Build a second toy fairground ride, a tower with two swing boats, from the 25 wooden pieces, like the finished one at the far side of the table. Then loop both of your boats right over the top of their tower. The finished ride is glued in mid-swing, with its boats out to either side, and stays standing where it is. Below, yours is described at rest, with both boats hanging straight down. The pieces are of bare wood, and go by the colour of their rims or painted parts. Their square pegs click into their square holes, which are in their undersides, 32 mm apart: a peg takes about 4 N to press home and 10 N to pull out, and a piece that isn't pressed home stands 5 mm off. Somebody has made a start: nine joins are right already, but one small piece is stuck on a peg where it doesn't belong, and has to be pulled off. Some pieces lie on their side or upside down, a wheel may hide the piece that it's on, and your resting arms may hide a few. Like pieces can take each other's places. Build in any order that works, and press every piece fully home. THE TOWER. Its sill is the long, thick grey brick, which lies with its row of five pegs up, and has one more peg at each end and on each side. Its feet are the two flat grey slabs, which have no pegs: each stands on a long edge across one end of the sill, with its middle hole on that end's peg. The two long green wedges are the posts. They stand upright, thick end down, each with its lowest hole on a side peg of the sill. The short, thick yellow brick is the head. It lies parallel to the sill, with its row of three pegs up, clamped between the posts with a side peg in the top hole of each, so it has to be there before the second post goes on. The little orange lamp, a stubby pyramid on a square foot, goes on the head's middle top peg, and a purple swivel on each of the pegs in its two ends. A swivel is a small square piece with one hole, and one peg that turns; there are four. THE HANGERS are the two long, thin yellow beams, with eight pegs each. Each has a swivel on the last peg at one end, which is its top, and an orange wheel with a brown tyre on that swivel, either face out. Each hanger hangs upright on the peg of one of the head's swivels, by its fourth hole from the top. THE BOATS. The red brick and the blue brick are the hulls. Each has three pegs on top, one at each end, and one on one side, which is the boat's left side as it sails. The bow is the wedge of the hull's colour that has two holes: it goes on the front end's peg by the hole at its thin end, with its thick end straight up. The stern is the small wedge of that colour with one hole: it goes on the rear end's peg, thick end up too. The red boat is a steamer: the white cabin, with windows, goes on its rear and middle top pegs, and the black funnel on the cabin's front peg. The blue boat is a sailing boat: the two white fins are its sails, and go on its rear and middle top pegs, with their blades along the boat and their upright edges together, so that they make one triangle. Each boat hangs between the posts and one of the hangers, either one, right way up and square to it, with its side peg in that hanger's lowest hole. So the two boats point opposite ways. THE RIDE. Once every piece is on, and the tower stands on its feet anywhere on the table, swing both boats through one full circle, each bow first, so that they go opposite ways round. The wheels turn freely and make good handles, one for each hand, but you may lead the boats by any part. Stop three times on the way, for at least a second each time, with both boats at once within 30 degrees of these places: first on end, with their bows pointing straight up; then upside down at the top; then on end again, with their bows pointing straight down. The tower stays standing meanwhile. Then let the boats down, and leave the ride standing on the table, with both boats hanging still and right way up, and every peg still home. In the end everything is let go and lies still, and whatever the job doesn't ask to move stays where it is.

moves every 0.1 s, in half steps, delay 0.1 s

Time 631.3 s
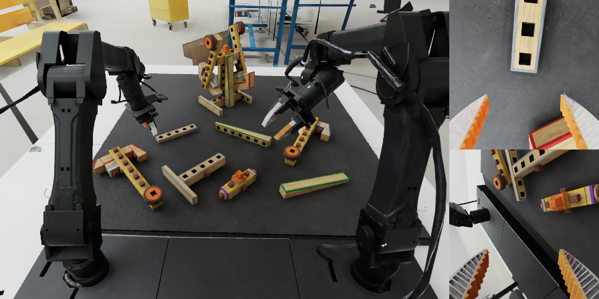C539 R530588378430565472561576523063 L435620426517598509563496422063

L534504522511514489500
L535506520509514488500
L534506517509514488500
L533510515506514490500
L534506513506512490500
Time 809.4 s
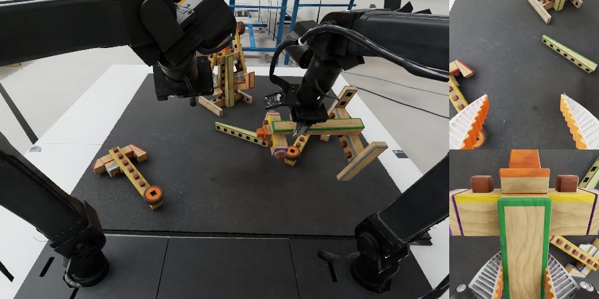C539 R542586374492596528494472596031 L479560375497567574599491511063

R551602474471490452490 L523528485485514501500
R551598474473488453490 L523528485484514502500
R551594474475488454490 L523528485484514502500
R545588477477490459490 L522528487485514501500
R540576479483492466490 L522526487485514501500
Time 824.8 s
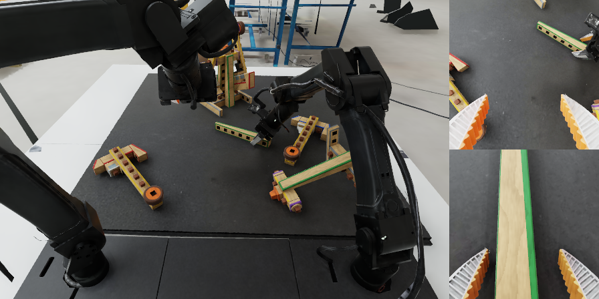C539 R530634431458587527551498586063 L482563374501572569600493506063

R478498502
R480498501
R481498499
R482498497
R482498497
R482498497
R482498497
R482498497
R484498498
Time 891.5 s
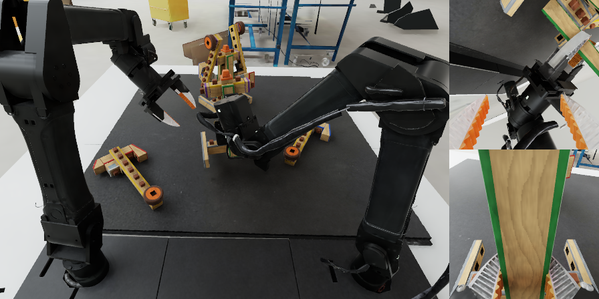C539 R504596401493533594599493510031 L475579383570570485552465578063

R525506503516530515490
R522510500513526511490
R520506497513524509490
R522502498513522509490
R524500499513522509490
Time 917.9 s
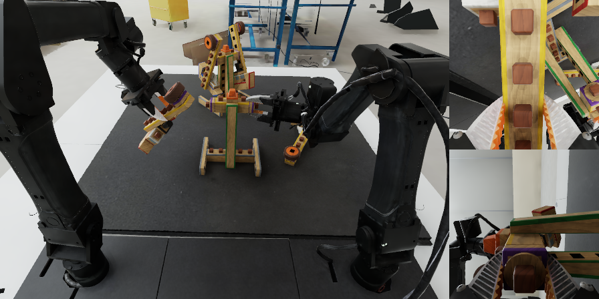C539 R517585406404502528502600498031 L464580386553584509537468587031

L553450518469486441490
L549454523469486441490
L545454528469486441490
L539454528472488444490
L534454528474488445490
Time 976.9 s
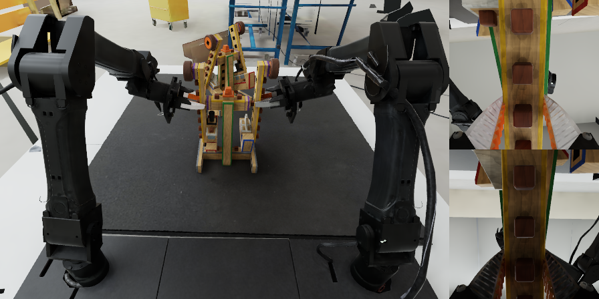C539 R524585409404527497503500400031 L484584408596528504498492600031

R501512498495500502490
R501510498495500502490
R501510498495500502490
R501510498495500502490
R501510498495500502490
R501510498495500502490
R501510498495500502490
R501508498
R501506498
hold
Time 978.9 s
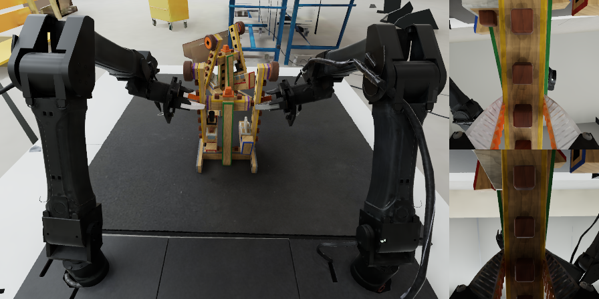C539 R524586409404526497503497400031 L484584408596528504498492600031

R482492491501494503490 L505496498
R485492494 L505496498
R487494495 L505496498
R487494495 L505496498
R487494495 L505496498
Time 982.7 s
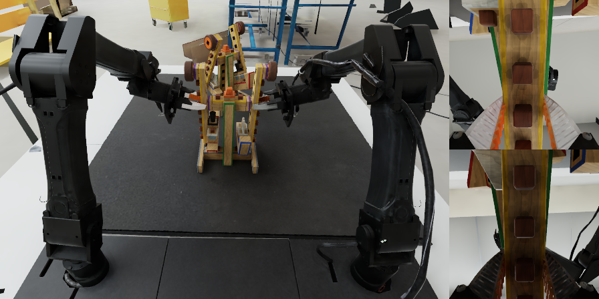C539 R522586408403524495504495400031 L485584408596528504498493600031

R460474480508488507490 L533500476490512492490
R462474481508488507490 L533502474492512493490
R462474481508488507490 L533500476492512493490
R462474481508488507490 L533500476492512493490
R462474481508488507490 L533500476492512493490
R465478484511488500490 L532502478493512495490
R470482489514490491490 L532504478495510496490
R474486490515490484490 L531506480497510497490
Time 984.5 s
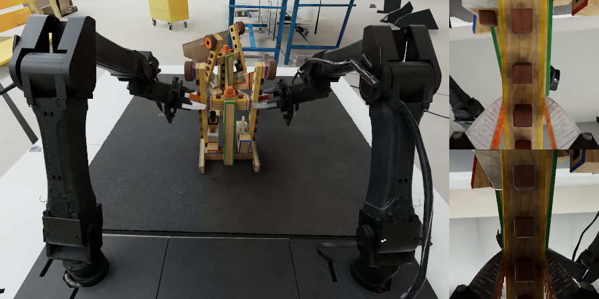C539 R522586410403525495504494400031 L485584408596528504498492600031

R474486477511500500490 L529512479495508502490
R473484485511500498490 L529512481495508502490
R473484492509496499490 L527512480495508502490
R474484490507496498490 L529512481495508502490
R473484487508494497490 L529512481495508502490
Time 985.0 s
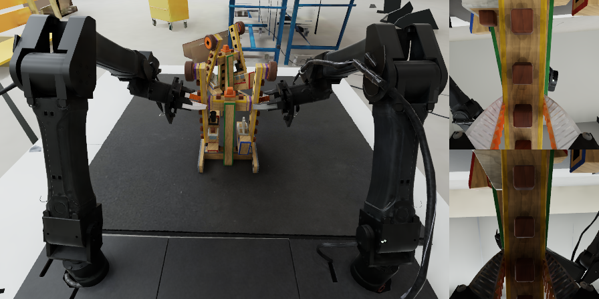C539 R522586408403525496503495400031 L485584408596528503499492600031

R473484487510494497490 L527512480495508502490
R473484487510494497490 L527512480495508502490
R473484487510494497490 L529512481495508502490
R481484493510496497490 L520510488497506503490
R489484496510498497490 L511510494499502504490
R493482497510500495490 L507508498
R493482497510500495490 L507508498
R498482499508502495490 L502508501500500504490
R502482501508504495490 L498508506502498507490
R505482504508504495490 L493506508502496507490
R510482506511506494490 L489506513503496508490
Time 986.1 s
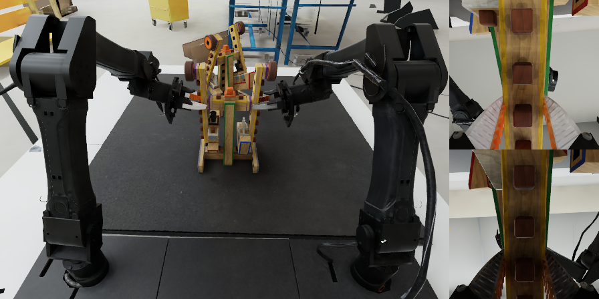C539 R522586408403524496502494400031 L485584408596528503499492600031

R514482508511506494490 L486506514503494508490
R512482507511506494490 L486506514503494508490
R512482507511506494490 L486506514503494508490
R512482507511506494490 L486506514503494508490
R512482507511506494490 L486506514503494508490
R512482507511506494490 L486506514503494508490
R512482507511506494490 L489504513504494506490
R511482504508504495490 L492504510502496505490
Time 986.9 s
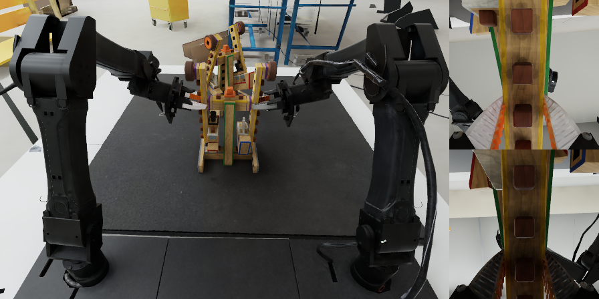C539 R522586409403525497502495400031 L485585408596528504499492600031

R509484504508504497490 L493504508502496505490
R509484504505502498490 L493504508502496505490
R509484504505502498490 L493504508500496504490
R509484504505502498490 L493504508500496504490
R509484504505502498490 L493504508502496505490
R509484504505502498490 L493504508502496505490
R509484504 L493504508502496505490
R507484505 L493504508500496504490
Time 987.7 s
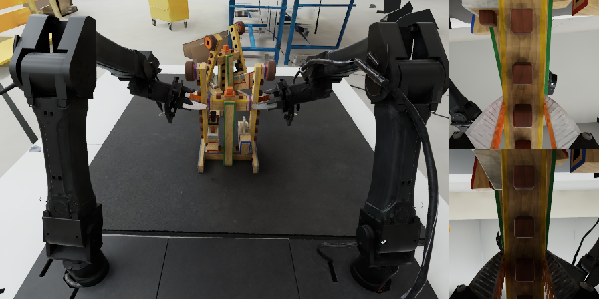C539 R522586409404527498501497400031 L485585408596528504499492600031

R507484505 L491504507500496504490
R507484505 L491504507500496504490
R507484505 L491504507500496504490
R503492503502502501540 L491504507500496504540
R500500500500500500540 L491504507500496504540
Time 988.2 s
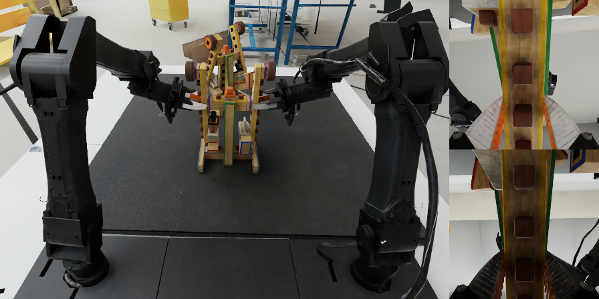C539 R523586408404528498501497400038 L485585408596529504498492600038

R498502499500500500538 L493502506501498503537
R496514499496498500513 L497498503500500500513
R496516500496498500506 L500498500500500500506
R496516500
R519512501 L481494495501502498500
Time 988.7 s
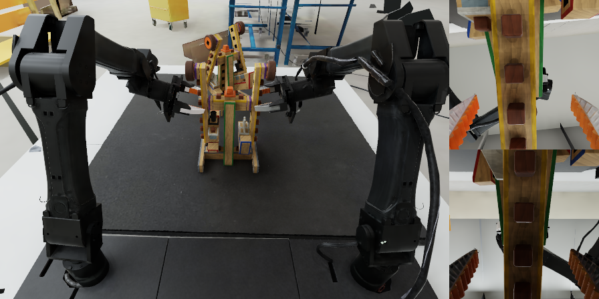C539 R523584408404528499501499400082 L484585410595531506497490599081

R540508501498498499500 L460486493501506496500
R552498503511498498500 L455476495515508495500
R552502503520496499500 L462476494524512492500
R537510497527492497500 L480482486530516490500
R527508497533490498500 L494478489535520488500
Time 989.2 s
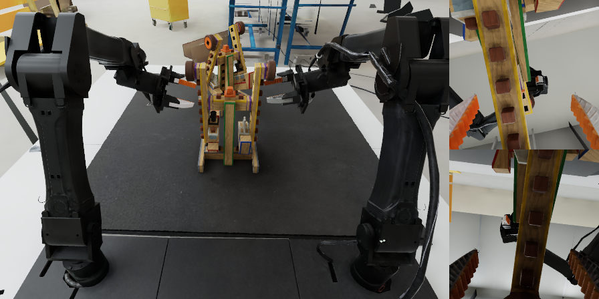C539 R532576410404529504499513401082 L476580413594532510498476597081

R523506500537490497500 L496476494539518487500
R523502502540492496500 L494474498539518487500
R524494505543492495500 L494476498539516487500
R522486504545492494500 L496474500541514488500
R521476502550492493500 L499476497539514487500
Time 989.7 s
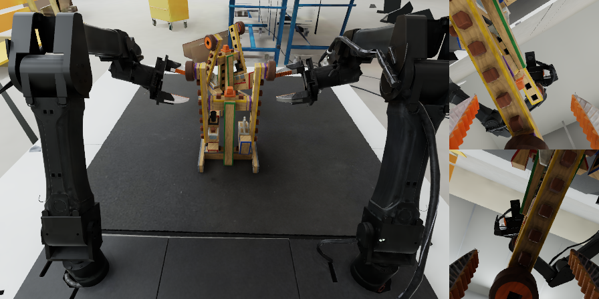C539 R538573411405530508504538408082 L474575415595529510506449586081

R522474500552492492500 L498474499539514487500
R522476500553492490500 L499470502541514488500
R522478504551492490500 L497474503539512487500
R520480503552492488500 L498480499537512488500
R520480503552492488500 L498482499537512488500
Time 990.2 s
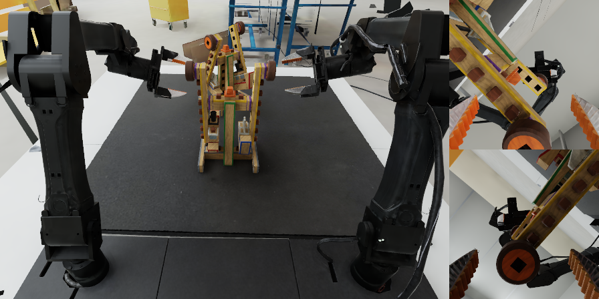C539 R543565412406530515509566425082 L472570416596525512511427567081

R522480500553492486500 L500480500538512489500
R521478502553492484500 L500480500538512491500
R520478499553492484500 L498480499540512492500
R519480501553492484500 L498478499541512492500
R520482499554494482500 L499480497541512492500
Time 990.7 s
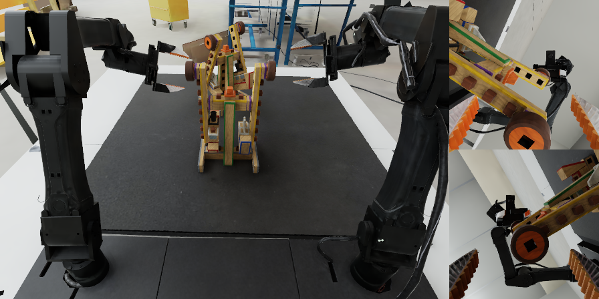C539 R547557411407530522516586451082 L471566418597523513515411544081

R519482501555494480500 L497482497541512492500
R518482498555492480500 L498480495543514493500
R517484500555492478500 L498476495545514494500
R515488501554492478500 L498478493546514496500
R514486497554492478500 L499484491546514496500
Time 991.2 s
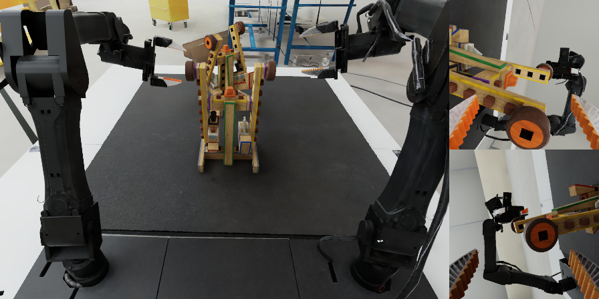C539 R550549409409529529524595483082 L469562419597522514519403515081

R512484496554492476500 L498486489548514499500
R513482494554492476500 L498484489549514500500
R509484493554492476500 L498480489551512500500
R507486492554490476500 L498478489553512501500
R506488490553490473500 L498476484554514504500
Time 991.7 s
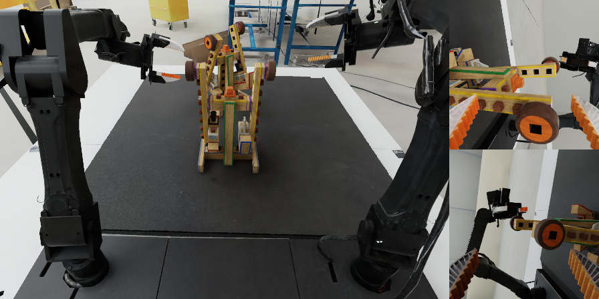C539 R552542406410527534534593516082 L468561419597521514523404485081

R506490490553490473500 L496474481558514505500
R503490486552490475500 L497470480559514508500
R498490482552490475500 L498470478558512510500
R495492479551488474500 L497466475560512510500
R495498479551488474500 L498464471561512513500
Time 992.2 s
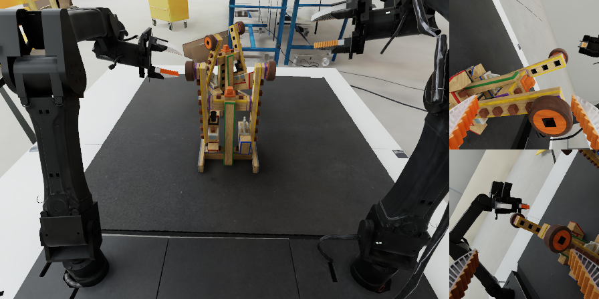C539 R551534400411525538542577548082 L467560419596523514527415455081

R492506477546486475500 L496472471560514512500
R488510476545486477500 L496482473557514513500
R484512470545484477500 L496492473554514515500
R482512469545484479500 L497492469552514516500
R480514469545482479500 L498490465552516516500
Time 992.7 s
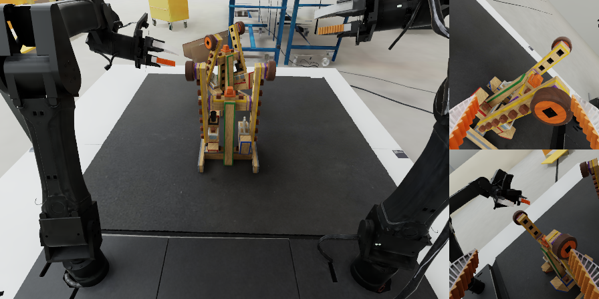C539 R549527392411524539546550574082 L465556417595526516529440426081

R477518470542480480500 L498488465552516516500
R474522473542480480500 L497494464551516518500
R475524475542480480500 L497496464549516517500
R477528481543480478500 L497496463549516517500
R480528486543480478500 L497496463549518517500
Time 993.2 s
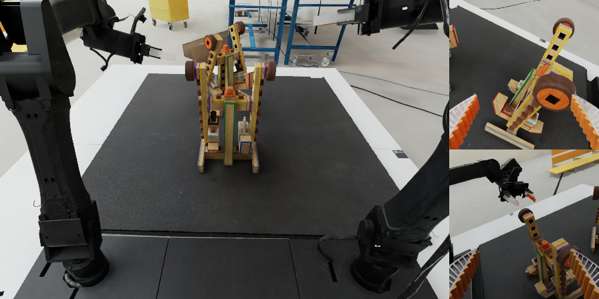C539 R546525383410522537541519589082 L464555415593532518528472408081

R484538498543480478500 L497498464549518519500
R487546506542480475500 L496498466549518519500
R491558524540480473500 L497500464547518518500
R496566539539480470500 L499500463546520520500
R503586563534482468500 L499500463542518518500
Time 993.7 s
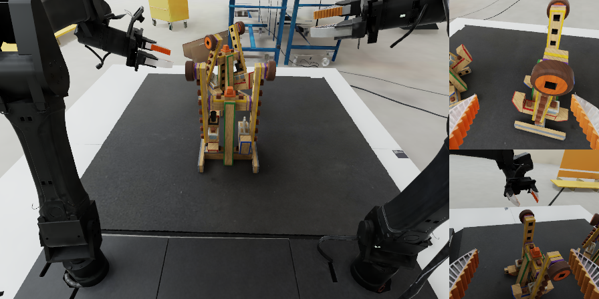C539 R543525379409522534531484594082 L463554412591537521520506402081

R509600583527484468500 L500502466538518517500
R510594581522488470500 L502504467531516514500
R508592578522488470500 L503504469528516511500
R507590578524486471500 L505506470525514512500
R507592582522486470500 L505506470524514511500
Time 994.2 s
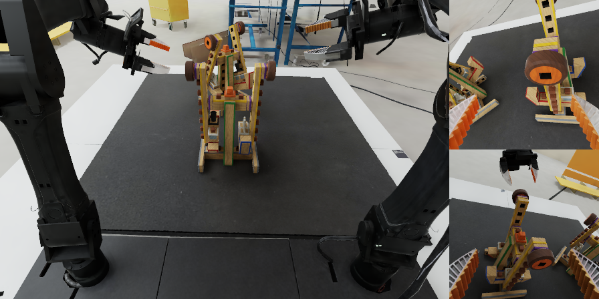C539 R544537389410530531520465592082 L462554410588542523509531405081

R506588573516488474500 L506504472521512508500
R495580562515490478500 L515506478517512506500
R486570553512492481500 L522510481513510505500
R481566550508494484500 L527510485512508502500
R483572549503496486500 L528508487512508502500
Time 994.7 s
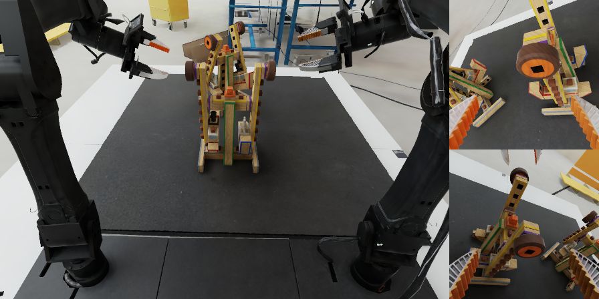C539 R544544396411536529510453588082 L462555408586545523504540409081

R486576546498498489500 L530502488511508500500
R490576543495498490500 L527500491511508500500
R489574541493498491500 L526500489509508499500
R489572539493500491500 L526500489506506500500
R488572538493500491500 L527500487506506500500
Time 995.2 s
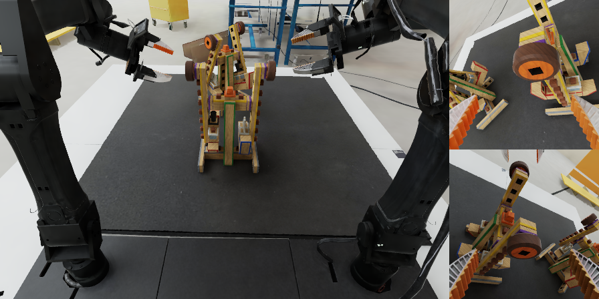C539 R542547399412537529506448585082 L464557408586546524501545411081

R488572536490500492500 L527500487506506500500
R492564533490500492500 L523498485505506498500
R495564530488502493500 L518498486503506497500
R496562526488502493500 L517498485
R496558526487502495500 L517498485
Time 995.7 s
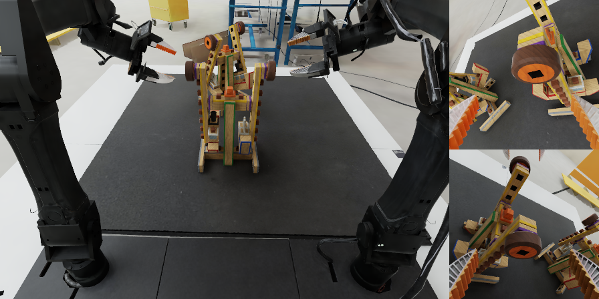C539 R541549401412538529504446584082 L465557409585546524499548412081

R495558524487502495500 L517498485
R495558524487502495500 L517498485
R495558524487502495500 L517498485
R495556524487502495500 L516496487
R495556524487502495500 L512494490
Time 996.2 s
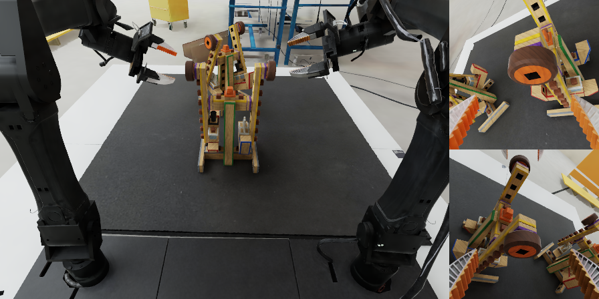C539 R541550401412538529504446584082 L466558408586546523499547412081

R497550520487502495500 L507494494
R498540516491502496500 L504496495
R498538516491502496500 L504496495
R499538515491500496500 L504496495
R499536515491500496500 L504496495
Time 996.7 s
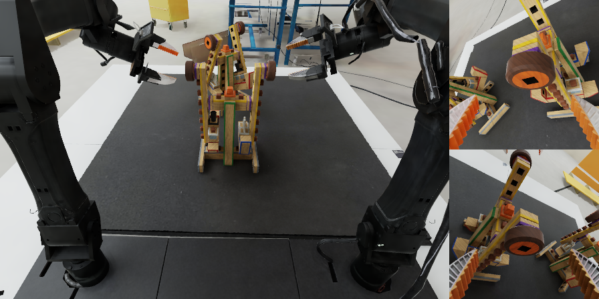C539 R540552402412539529504447585082 L467557407586546523498548412081

R499536515491500496500 L504496495
R497534514491500496500 L504496495
R497532514493500497500 L503496497
R497532514493500497500 L503496497
R497532514493500497500 L503498497
R498532512493500497500 L503498497
R498532512493500497500 L503498499
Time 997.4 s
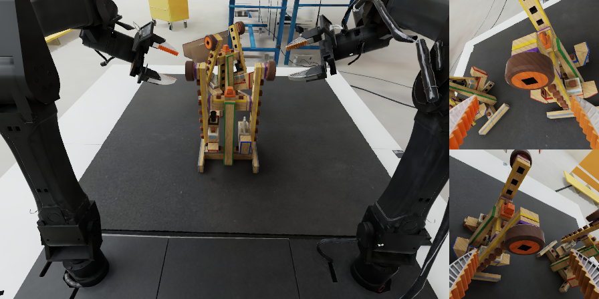C539 R540553403412539528504448585082 L467557407586546523498548412081

R498528510493500497500 L503496499
R499524508495500496500 L503496499
R499524508495500496500 L503496499
R499524508494500498500 L503496499
R497522507 L503496499
R497522507 L503496499
R497522507
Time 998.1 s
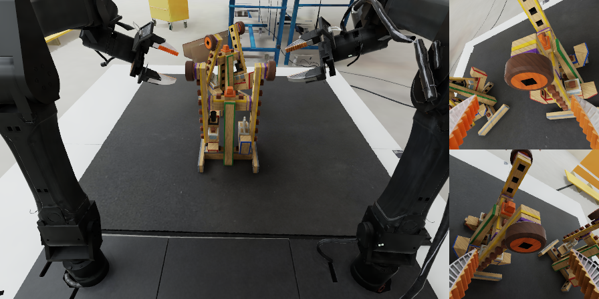C539 R540554403413540528504449586082 L467557407586545523498548412081

R497522507
R497522507
R497520507
R500514504
R501508503
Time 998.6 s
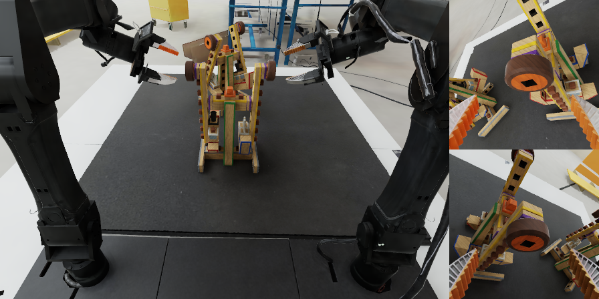C539 R540556404413541527504450587082 L467557407587545523498548412081

R501504503
R501504503
R501504503
R487510512494502498500 L512504496507500498500
R473516520489502500500 L524508492516502498500
R476514519489502500500 L523508492514502497500
R476510519 L523504507511500498500
